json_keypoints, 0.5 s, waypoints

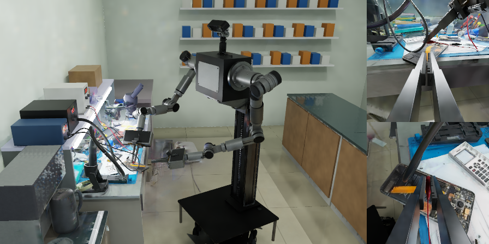R 625 -34 47, 43 56 -71, 79 -61 0, 8. L 531 27 47, 84 -52 -17, -53 -85 0, 3. Base. Camera 1133 1514 861, -44 -83 -34, -88 47 0
{"right": {"points": [573.0, -100.5, 131.8, 614.2, -25.3, 46.7, 636.0, -42.2, 46.8]}, "left": {"points": [430.4, 89.8, 67.9, 524.6, 17.6, 47.2, 536.5, 36.7, 47.1]}, "base": [0.0, 0.0, 0.000]}

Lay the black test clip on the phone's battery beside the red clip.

{"right": {"points": [550.9, -96.2, 125.4, 588.7, -19.3, 40.6, 607.9, -32.0, 40.7]}, "left": {"points": [430.4, 89.7, 68.1, 524.7, 17.4, 47.5, 536.7, 36.7, 47.4]}, "base": [-0.2, 0.0, 0.000]}
